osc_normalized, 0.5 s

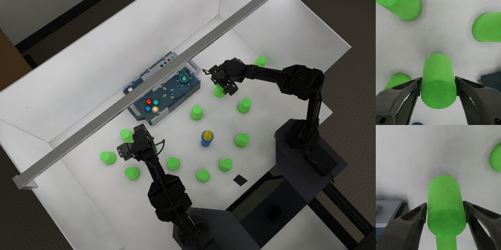R 397 -200 103, -1 0 -100, -100 0 1, 50. L 390 227 105, 0 0 -100, 97 -26 0, 50. Camera 120 227 1275, 19 -16 -97, -64 -77 0

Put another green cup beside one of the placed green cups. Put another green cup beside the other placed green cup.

[-0.079, 0.028, 0.000, 0.000, 0.000, 0.000, 0.75, -0.059, 0.040, -0.007, 0.000, 0.000, 0.000, 0.77]
